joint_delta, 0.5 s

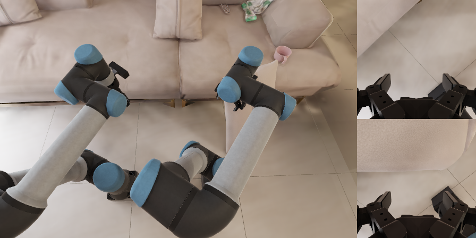R joints -216 -124 119 -84 -87 7, 289 -281 413, 1 6 -100, -69 -72 -5, 85. L joints -209 -119 118 -94 -93 13, 325 206 424, 6 -9 -99, -67 -74 3, 85. Camera -171 -48 1140, 47 -1 -88, -4 -100 -1

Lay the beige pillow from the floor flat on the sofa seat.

R123669444689547255500 L274472644167482244500
